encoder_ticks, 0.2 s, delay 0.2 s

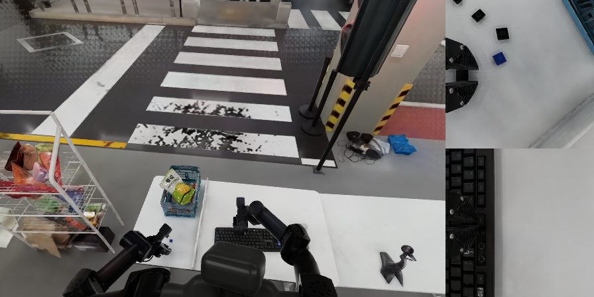R joints -55 -11 67 -50 -117 52 -60, 460 -51 38, 4 1 -100, 5 -100 -1, 3. L joints 4 62 -23 -107 41 50 -11, 337 355 20, 29 -20 -94, -57 -82 0, 15. Camera -101 31 1332, 69 3 -72, 6 -100 2
1419,1927,2814,1478,720,2635,1361,3,2093,2754,1785,834,2513,2616,1927,15

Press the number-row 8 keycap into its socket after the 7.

1420,1926,2815,1478,722,2635,1358,3,2093,2754,1785,834,2513,2616,1927,6
